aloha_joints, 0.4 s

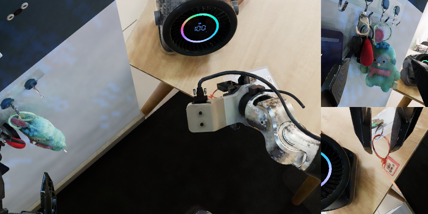R joints -1 -77 -5 -17 12 45 46, 272 -329 109, 53 -5 -85, -69 57 -46, 23. L joints -46 9 7 21 -26 14 -44, 421 15 218, 62 -73 29, -79 -57 24, 80. Camera 243 -118 974, 11 -13 -99, -75 -66 0
[-0.804, 0.163, 0.125, 0.367, -0.446, 0.249, -0.763, 1.00, -0.015, -1.345, -0.089, -0.301, 0.209, 0.779, 0.800, 0.28]

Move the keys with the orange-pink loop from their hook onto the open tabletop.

[-0.804, 0.163, 0.125, 0.367, -0.446, 0.249, -0.763, 1.00, 0.084, -1.398, -0.041, -0.118, 0.109, 0.607, 0.818, 0.00]
